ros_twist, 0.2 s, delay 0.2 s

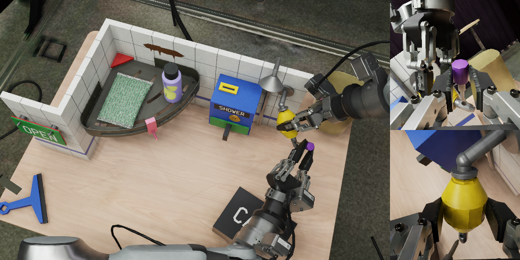R 538 15 160, -3 56 -83, 81 -47 -35, 45. L 485 -37 188, 98 -20 6, -14 -85 -51, 18. Camera 83 78 994, 41 14 -90, 32 -95 0

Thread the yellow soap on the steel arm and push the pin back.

right_twist: {linear: {x: 0.000, y: 0.000, z: 0.000}, angular: {x: 0.00, y: 0.00, z: 0.00}}
right_gripper: {position: 0.000}
left_twist: {linear: {x: 0.007, y: 0.008, z: -0.014}, angular: {x: 0.00, y: 0.00, z: 0.00}}
left_gripper: {position: 0.000}
